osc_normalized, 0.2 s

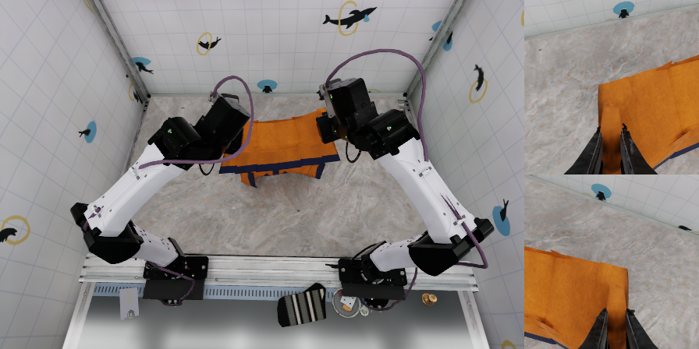R 312 -143 366, 74 16 -66, 32 -94 13, 11. L 270 118 368, 75 -3 -66, -13 -99 -10, 11. Camera -184 -4 949, 49 4 -87, 3 -100 -3

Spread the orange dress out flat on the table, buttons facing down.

[-0.004, 0.031, 0.146, 0.035, -0.147, -0.083, 1.00, 0.104, 0.065, 0.156, -0.042, -0.148, -0.121, 1.00]
